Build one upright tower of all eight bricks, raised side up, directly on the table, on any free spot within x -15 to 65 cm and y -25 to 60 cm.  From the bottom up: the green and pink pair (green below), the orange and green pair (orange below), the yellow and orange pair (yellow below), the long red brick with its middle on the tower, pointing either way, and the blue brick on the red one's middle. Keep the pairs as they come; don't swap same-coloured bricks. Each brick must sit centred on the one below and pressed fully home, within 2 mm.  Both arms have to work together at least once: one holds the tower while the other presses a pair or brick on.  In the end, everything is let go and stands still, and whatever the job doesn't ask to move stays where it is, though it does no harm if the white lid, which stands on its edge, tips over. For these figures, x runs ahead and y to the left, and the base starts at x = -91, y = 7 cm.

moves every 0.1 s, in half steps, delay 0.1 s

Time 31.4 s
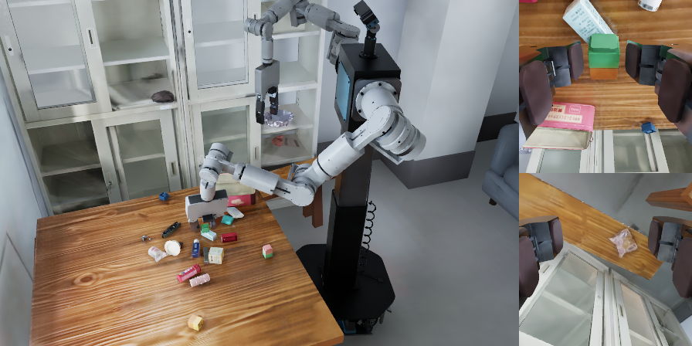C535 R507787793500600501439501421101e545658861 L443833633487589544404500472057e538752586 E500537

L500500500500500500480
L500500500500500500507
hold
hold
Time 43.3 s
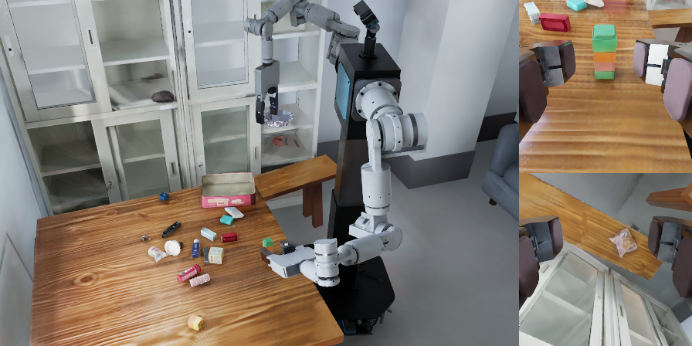C535 R507787793500600501439501421101e545658861 L514824592464547581592501540075e611778559 E500537

hold
hold
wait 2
L500478500
L500456500
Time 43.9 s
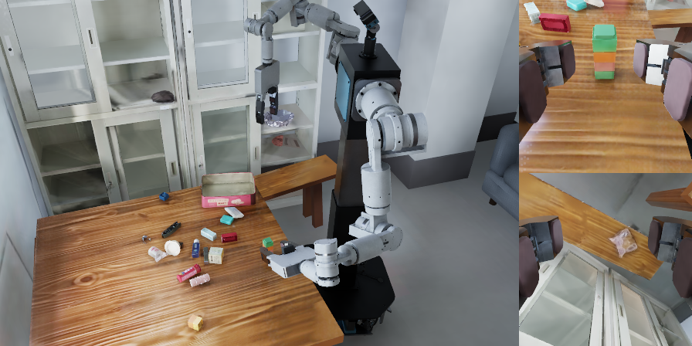C535 R507787793500600501439501421101e545658861 L514823593465547581592501540074e610778559 E500537

L498436498
L498426498
L498440498
L498454498e476500503
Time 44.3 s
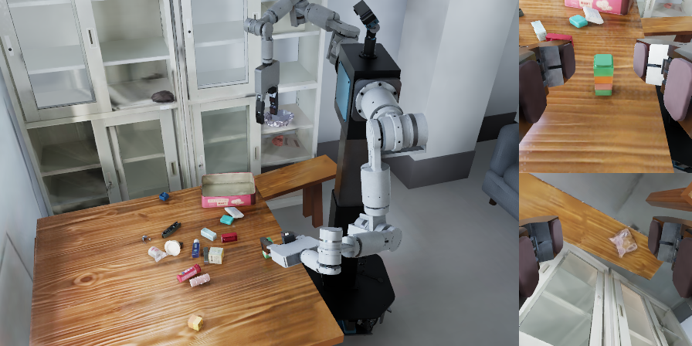C535 R507787793500600501439501421101e545658861 L514809593465547581592501540074e609778558 E500537

L498476500e480502507
L496492500
hold
hold
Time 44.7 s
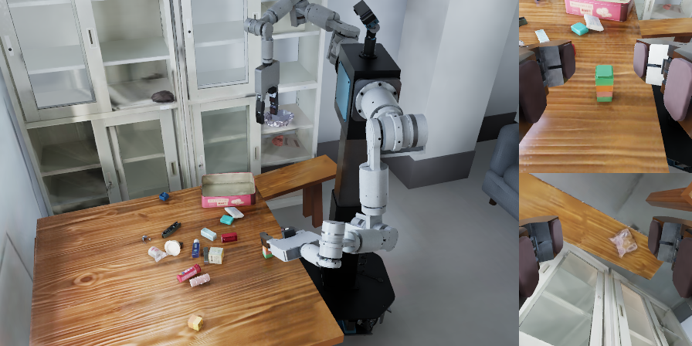C535 R507787793500600501439501421101e545658861 L514806593465547581592502539074e606778558 E500537

hold
B505501498
B510502495
B514504493
B517504491
B519504490
B519504490
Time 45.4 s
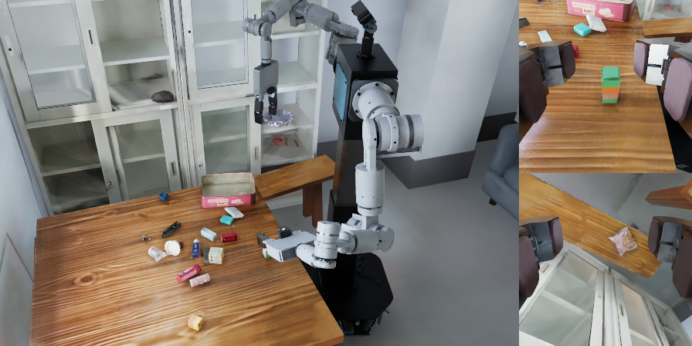C535 R505787793500600501438501422101e544658861 L509806592466547581592501538074e601778557 E500537

B519504489
B519504489
B519504489
B519504489
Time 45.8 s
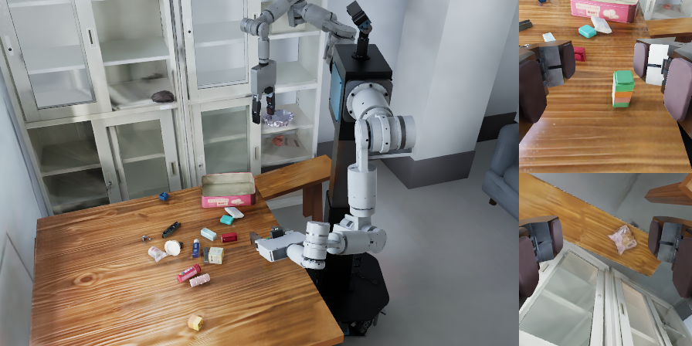C535 R502787793500600501437501423101e542658860 L503806593467547582593501536074e594778555 E500537

B519504489
B520504489
B520504489
B520504489
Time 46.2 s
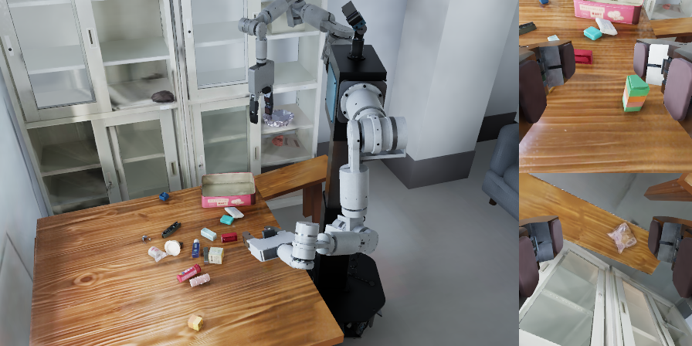C535 R499787794500600501435501424101e541658860 L496806593469547582594501535074e587778554 E500537

B519504489
B519504489
B519504489
B519503489
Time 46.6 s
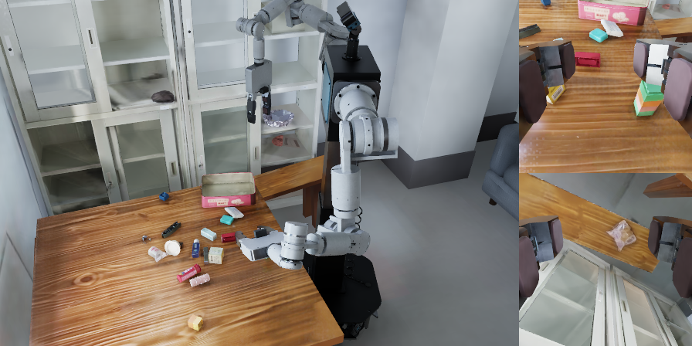C535 R497787794500600501434501425101e539658860 L490806593470547583594501533074e580778553 E500537

B519503489
B519504489
B519504490
B519504490
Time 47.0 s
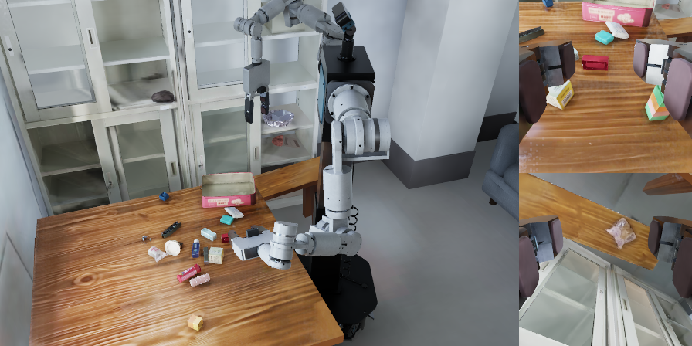C535 R494787795500600501432501426101e537658859 L483806594472547584595501531074e573778552 E500537

B520504489
B520504489
B520504489
B519504489
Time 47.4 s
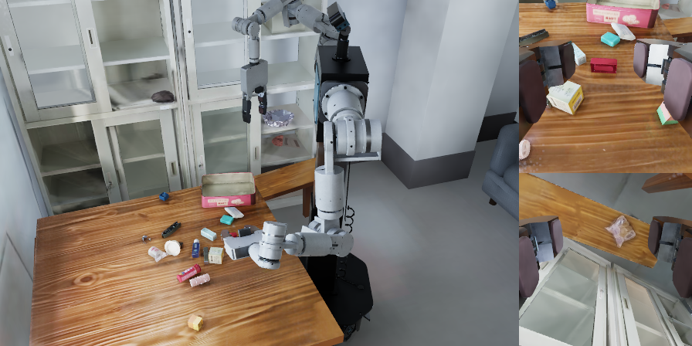C535 R491787795500600501431501428101e536658859 L477806595473547584596501530074e566778551 E500537

B519504489
B519504489
B519504489
B519504489
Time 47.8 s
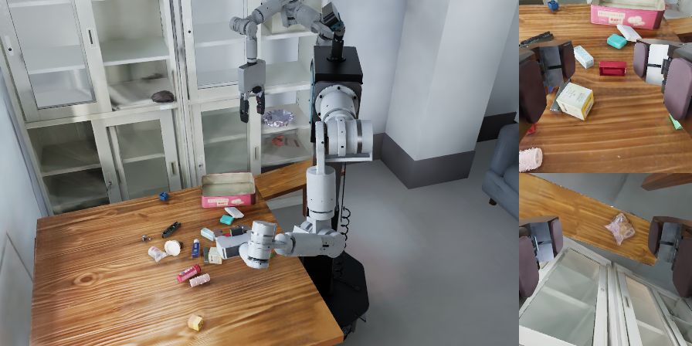C535 R488787796500600501430501429101e534658859 L470806596475547585596501528074e558778550 E500537

B519504489
B520503489
B520504489
B520504489
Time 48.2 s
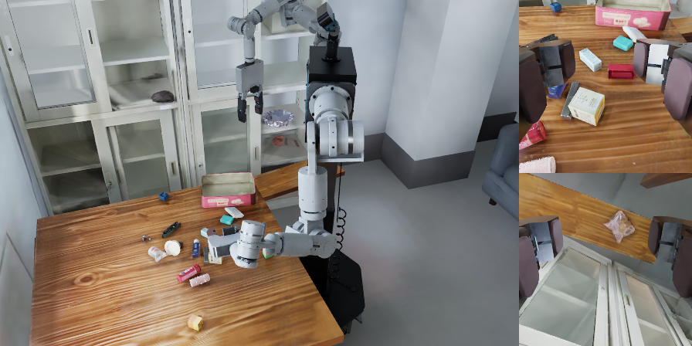C535 R486787796500600501428501430101e533658859 L464806597476547585597501526074e551778550 E500537

B520504489
B519504490
B519504490
B514502492
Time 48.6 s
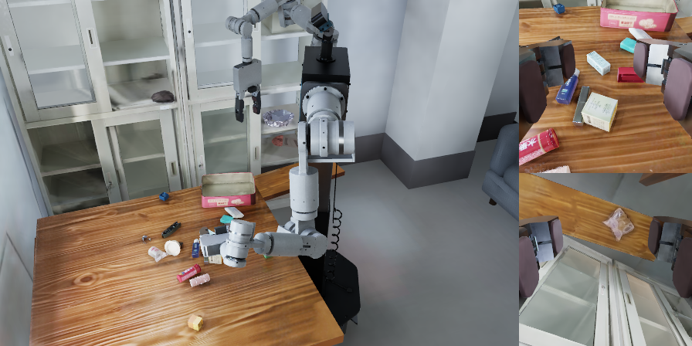C535 R483787797500600501427501431101e531658859 L457806598478547585597501524074e544778549 E500537

B510501495
B505500496
hold
hold
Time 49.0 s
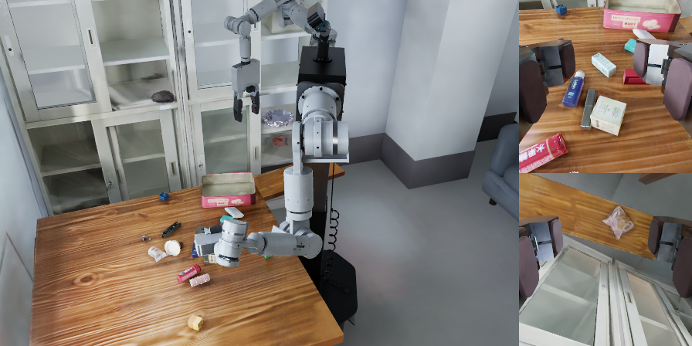C535 R482787797500600501427501432101e530659859 L455806599479547586597501523074e540778549 E500537

hold
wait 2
R498498498498500498473 L490484487498500496500
R496496496496502498473 L481466472495500493500
R492496483492504497508 L471448457490500487500
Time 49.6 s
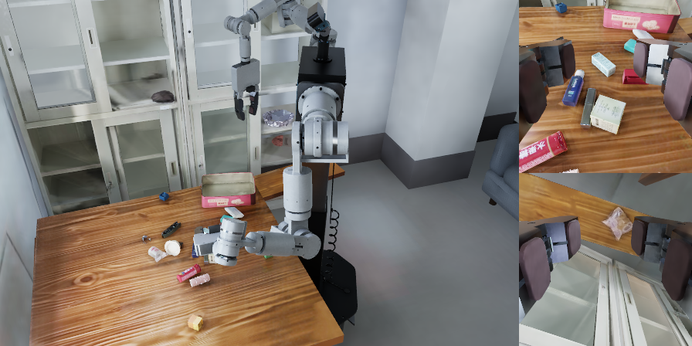C535 R481787797501600499427500432077e530658858 L453802596480549585597499524074e536775545 E500537

R492498469487504495500e497478488 L468436447488500483500
R491506439483506492500e481476478 L471432443483500478500
R487510421483506490505 L480436446481498472500e402436437
R490518398481506490500 L488448451478498470500e411434448
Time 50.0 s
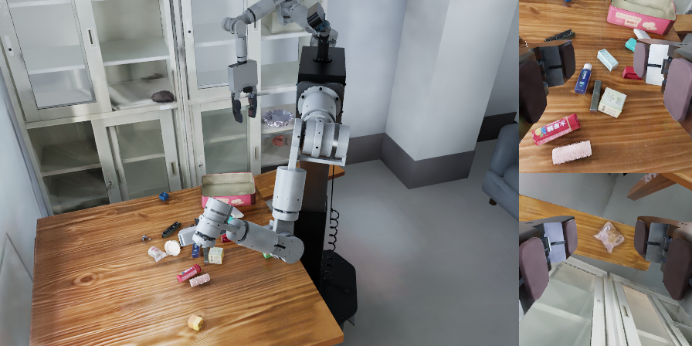C535 R480788785506599487423496436078e527657856 L448789586490561579595483526074e520765531 E500537

R494526384479506490500 L493456457476496471500
R499528377478506488500e441506463 L499472458477496473500
R503530377480506488506e438504457 L501480462477496475500
R504532383483506490500 L501488460477494475500
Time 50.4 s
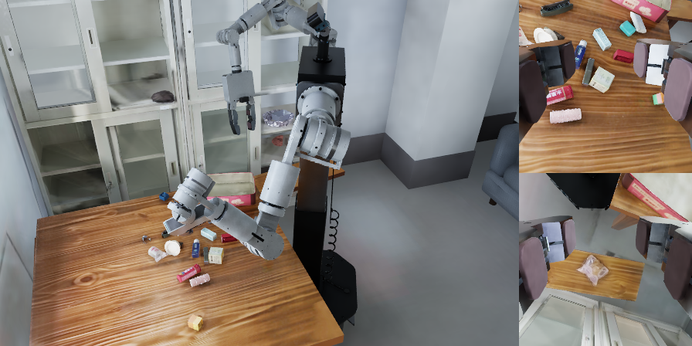C535 R479793760512595471420492441075e516661850 L447783578502574567588467533074e505752522 E500537

R509532376481504490500 L499494458477494477500
R513532378482504488507 L495500454477492477500
R517532377482504488500e442534455 L488502451477492479500
R519532377483504490500e446534454 L486506449477494479500
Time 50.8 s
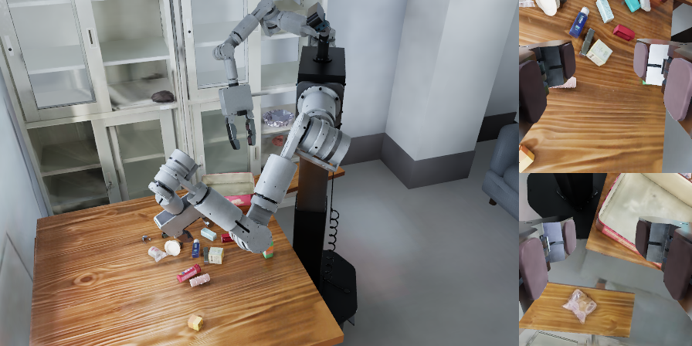C535 R481799733518589457417490445070e504669842 L447783568513583555580459544074e496740518 E500537

R522534383485504490505 L486508447475492479500e452450502
R528534382484504488500 L486512449476492481500e457458507
R530534380482504488500 L484514452476492483500
R532534381482504488500 L484518452476492483500
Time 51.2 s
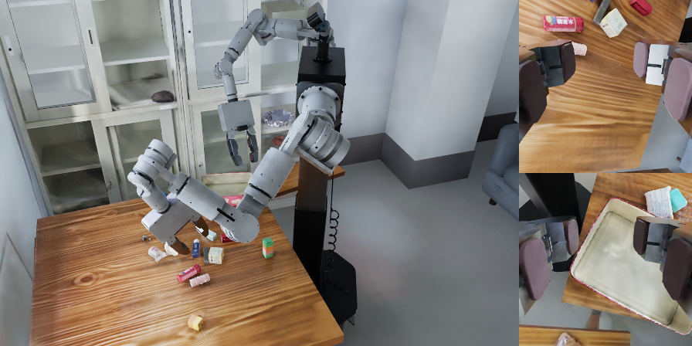C535 R485806708523581447414491449071e493680832 L444786556523589540570457557074e487730518 E500537

R534534381482504488507e464566450 L484522452476492483500
R534534383483504490500e468568447 L486524451476492483500
R535536385484504488500 L486526451474490483500
R533536383484502488507 L486530453472490485500
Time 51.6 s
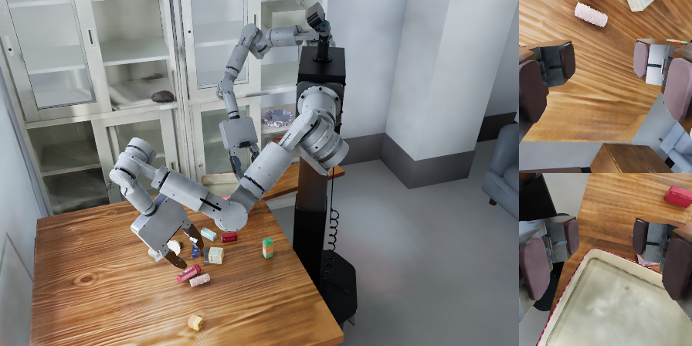C535 R492814683527572436412492453078e487697822 L441791545533591525560460570074e479723521 E500537

R526536380482504488500 L486534453472492487500
R524534380482504486500 L493538457472492487500
R522534381482504486506e495592424 L497540458472490487500
R520532379482504488500e500586417 L495546458470490487500
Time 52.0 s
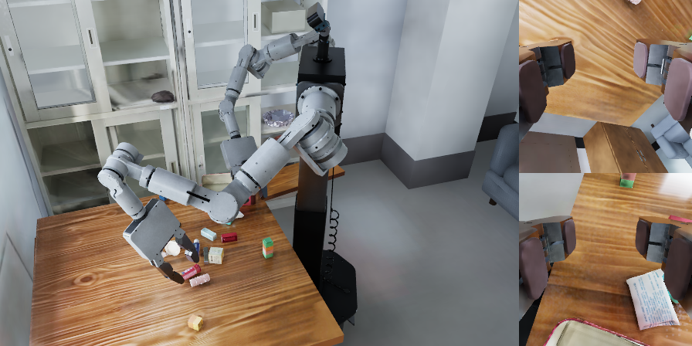C535 R495820658531560426410494457076e485718809 L439800535540591508551471581074e473720527 E500537

R520538383484502488500 L491550457470490487500
R522536383482502486506 L491558459469490490500
R523534383482504486500 L493566459469492490500
R521528401484504486500e530572410 L494570468471492491500
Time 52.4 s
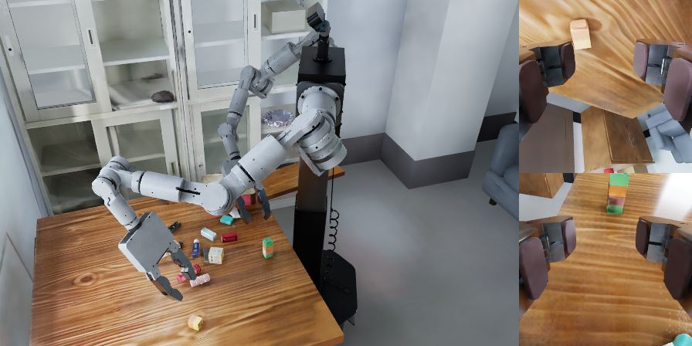C535 R499829634534548419409497459072e488736791 L438813525548587490542487590074e466718538 E500537

R517528424486502487500e529552416 L497570476473492493500
R514520448489502491505 L498556486481496494500
R508512469493502495500 L503542494487496495500
R506504485e501502478 L500520500494498499500
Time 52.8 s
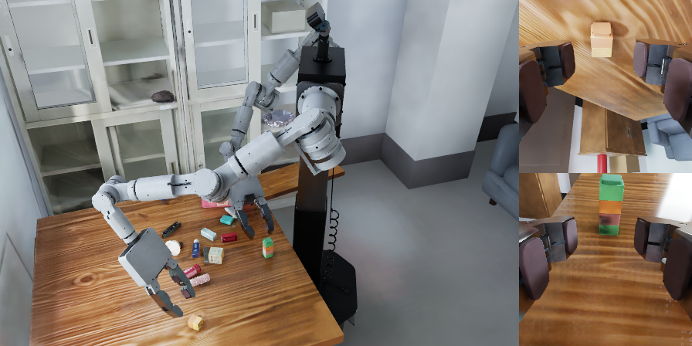C535 R502833622536538415408500461069e493746779 L437825521552583480538499593074e460717551 E500537

R500504496500500500506e495492491 L500502504
hold
hold
R500500500500500500505
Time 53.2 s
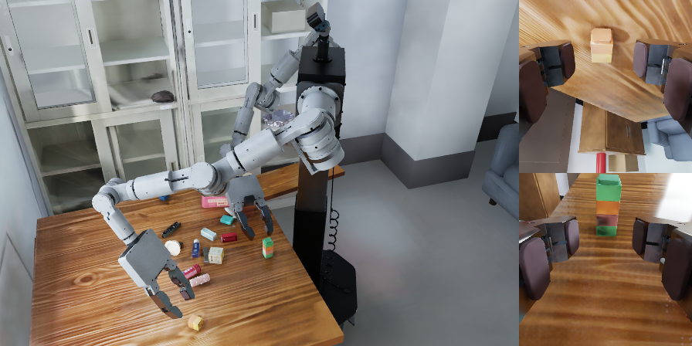C535 R502833622536538415408500461074e494746777 L437825522552583479538500593074e458715556 E500537

hold
hold
hold
R500500500500500500505
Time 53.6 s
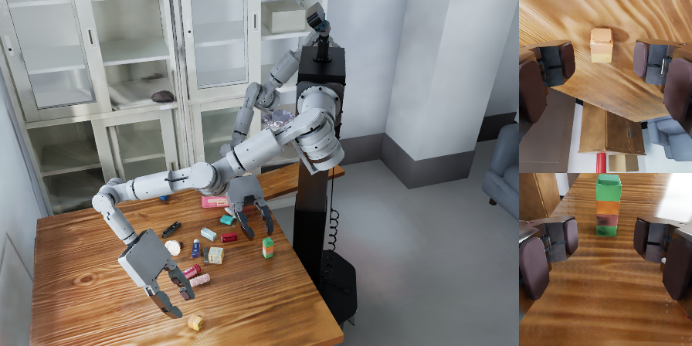C535 R502833622536538415408500461078e494746777 L437825522552583479538500593074e458715556 E500537

hold
hold
R500500500500500500506
hold
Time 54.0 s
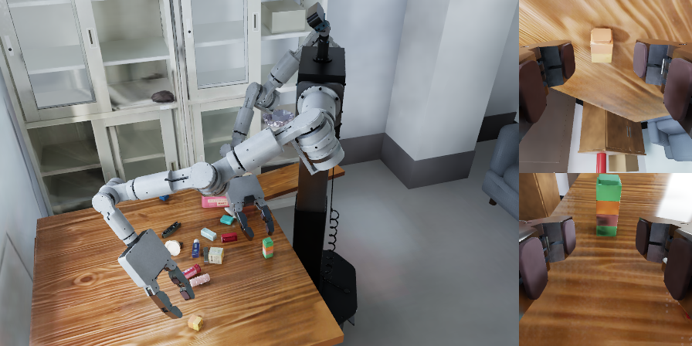C535 R502833622536538415408500461074e494746777 L437825522552583479538500593074e458715556 E500537

hold
R500500500500500500507
hold
hold
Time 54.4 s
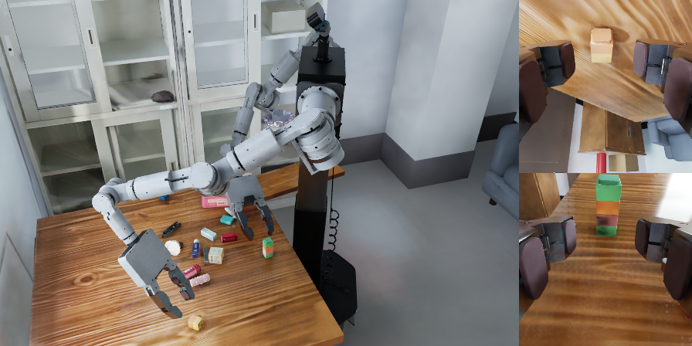C535 R501833622536538415408500461071e494746777 L437825522552583479538500593074e458715556 E500537

R500500500500500500505
hold
hold
hold
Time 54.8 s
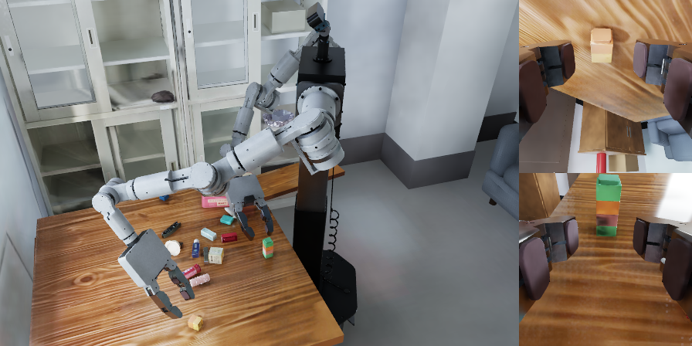C535 R501833622536538415408500461072e494746777 L437825522552583479538500593074e458715556 E500537

R500500500500500500506
hold
hold
R500500500500500500505
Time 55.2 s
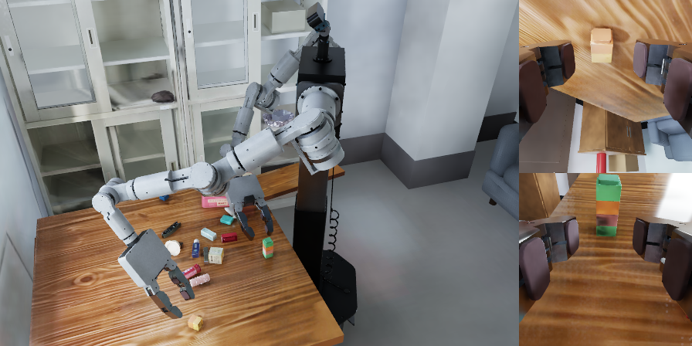C535 R501833622536538415408500461078e494746777 L437825522552583479538500593074e458715556 E500537

hold
hold
hold
hold
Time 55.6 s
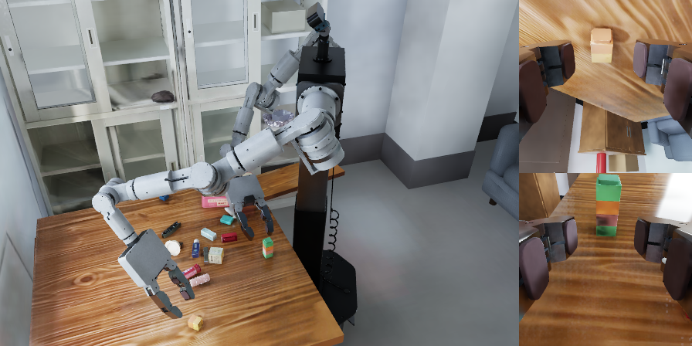C535 R501833622536538415408499461077e494746777 L437825522552583479538500593074e458715556 E500537

hold
hold
R500500500500500498507
hold
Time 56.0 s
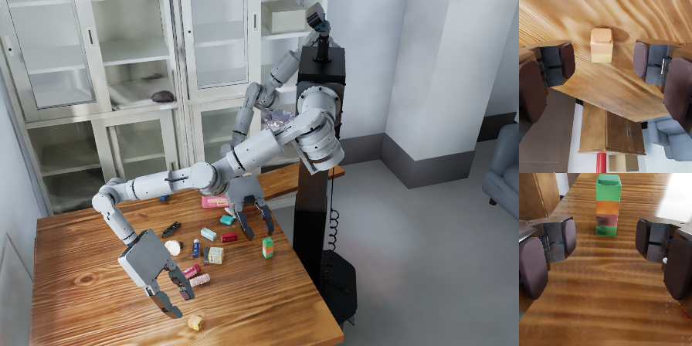C535 R502833622536538415408500461074e494746777 L437825522552583479538500593074e458715556 E500537

hold
R500500500500500500506
hold
hold
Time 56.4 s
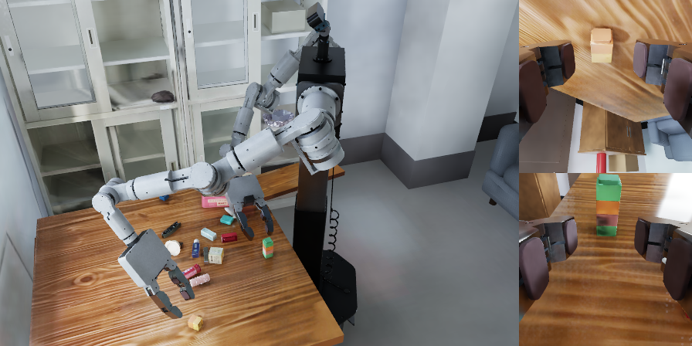C535 R501833622536538415408500461070e494746777 L437825522552583479538500593074e458715556 E500537

R500500500500500500507
R498500500
hold
R500500498500500500505
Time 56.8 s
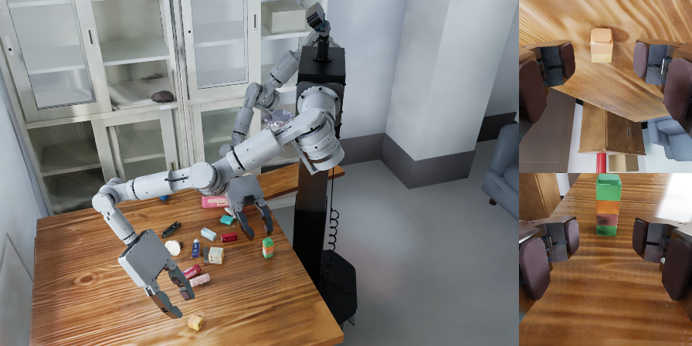C535 R501833622536538415408500461076e494746776 L437825522552583479538500593074e458715556 E500537

hold
hold
hold
hold
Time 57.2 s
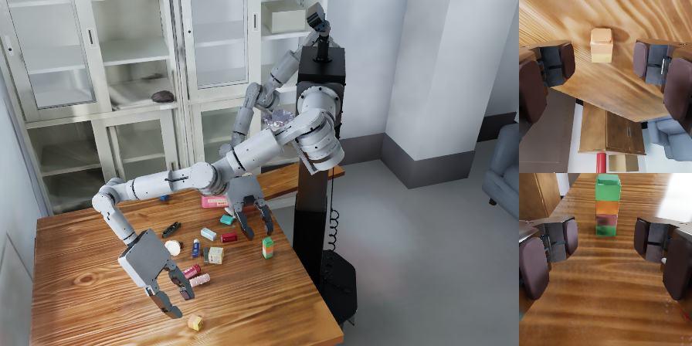C535 R501833622536538415408500461077e494746776 L437825522552583479538500593074e458715556 E500537

hold
hold
R500500500500500500506
R500500500
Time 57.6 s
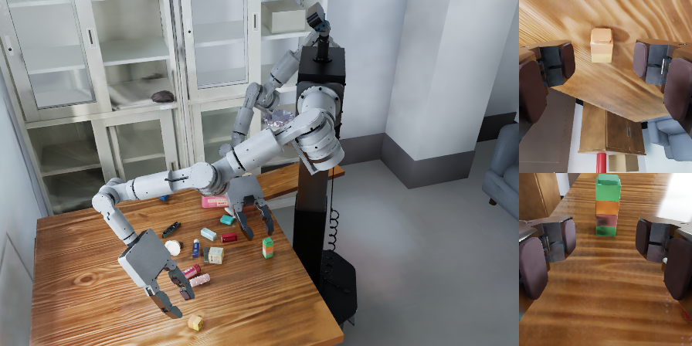C535 R501833622536538415408500461074e494746776 L437825522552583479538500593074e458715556 E500537

hold
R500500500500500500507
hold
hold
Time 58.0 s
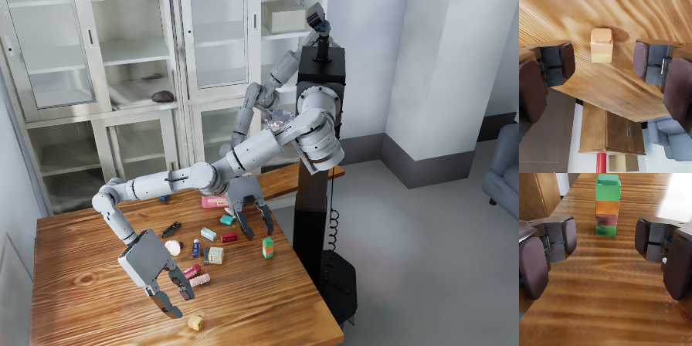C535 R501833622536538415408500461070e494746776 L437825522552583479538500593074e458715556 E500537

R500500500500500500506
hold
hold
hold
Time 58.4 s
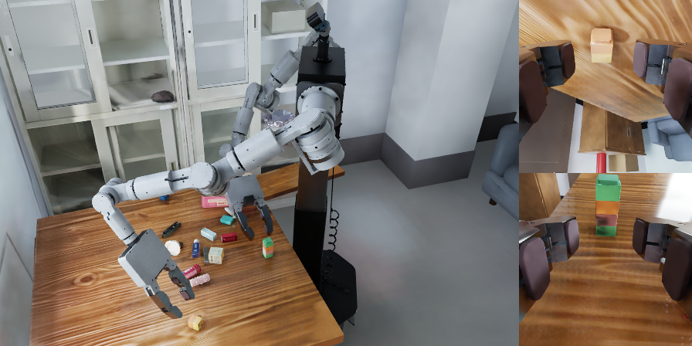C535 R501833622536538415408500461075e494746776 L437825522552583479538500593074e458715556 E500537

hold
hold
hold
R500500500500500500505
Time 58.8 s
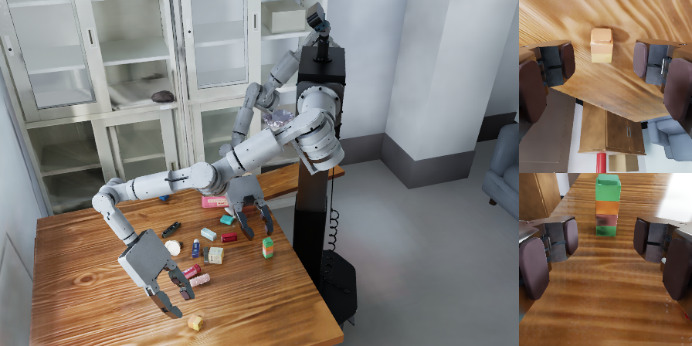C535 R501833622536538415408500461078e494746776 L437825522552583479538500593074e458715556 E500537

hold
hold
R500498500500500500507
hold
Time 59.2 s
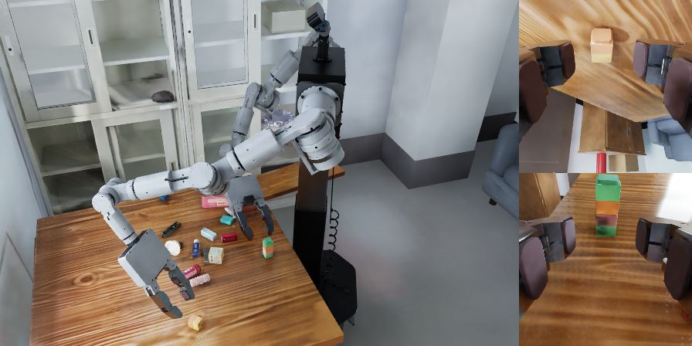C535 R501833621536538415408500461076e494746776 L437825522552583479538500593074e458715556 E500537

hold
R500502500500500500505
hold
hold
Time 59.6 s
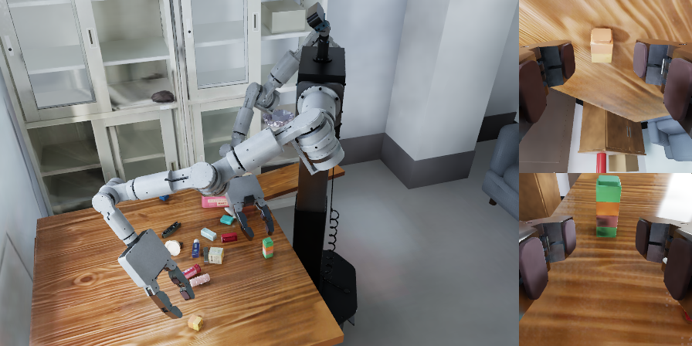C535 R501833621536538415408500461071e494746776 L437825522552583479538500593074e458715556 E500537

hold
hold
hold
hold
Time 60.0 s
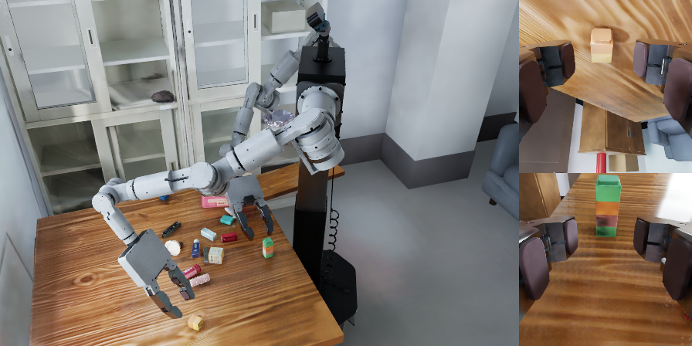C535 R501833621536538415408500461070e494746776 L437825522552583479538500593074e458715556 E500537

R500500500500500500507
hold
hold
R500500500500500500507
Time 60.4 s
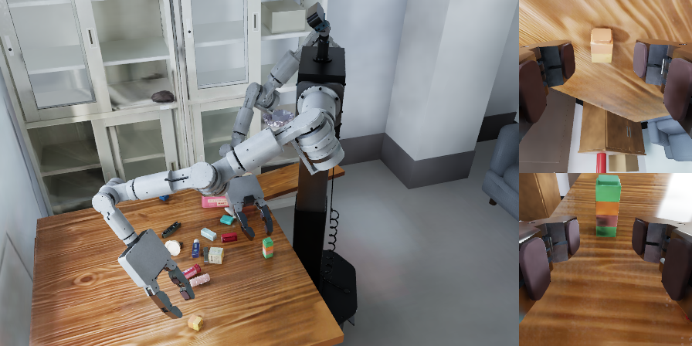C535 R501833621536538415408500461077e494746776 L437825522552583479538500593074e458715556 E500537

hold
hold
R500500500500500500506
hold
